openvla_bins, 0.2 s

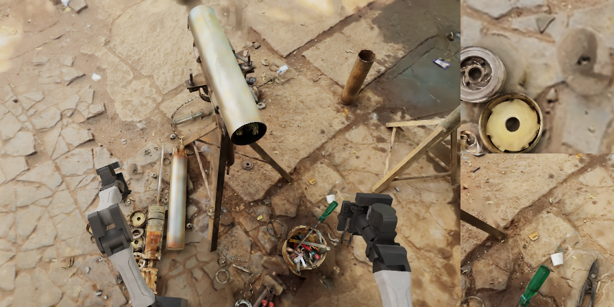R 391 211 989, 2 -34 94, 100 6 0, 73. L -474 177 1366, -21 -2 98, 91 -38 18, 20. Camera 1387, 1 -46 -89

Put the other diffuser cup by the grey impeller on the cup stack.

128 128 128 128 128 128 252 128 128 128 128 128 128 67
